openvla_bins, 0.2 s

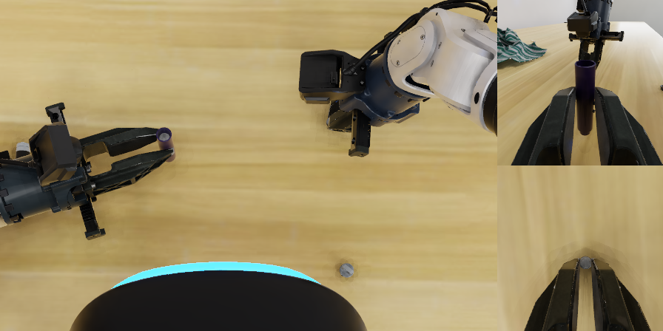R 79 -43 883, -39 25 89, 8 -95 30, 8. L -76 -17 813, 95 -30 10, 32 90 -28, 13. Camera 842, 1 -30 -95

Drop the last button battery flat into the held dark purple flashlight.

127 126 122 128 128 128 8 128 128 128 128 128 128 0
